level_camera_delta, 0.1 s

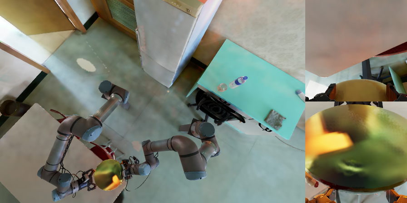R -255 1275 -323, -67 72 -17, -25 0 97, 87. L -438 1265 -374, 68 71 18, -25 0 97, 88. Camera 1366, 0 98 20, 100 0 0

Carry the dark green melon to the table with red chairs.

R487496479499504501501 L490502488500504500500
